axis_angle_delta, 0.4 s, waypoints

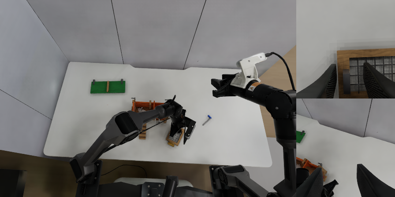R 297 -208 431, 65 39 -65, 44 -89 -8, 41. L 222 -134 28, -17 -28 -94, -89 45 3, 34. Camera -32 36 968, 42 1 -91, 4 -100 1

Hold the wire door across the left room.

right position: 0.0 0.0 0.0; rotation: 0.10 0.73 0.68 0.1; gripper: 4.1
left position: 0.2 -0.2 0.0; rotation: -0.69 -0.62 0.38 0.9; gripper: 3.5
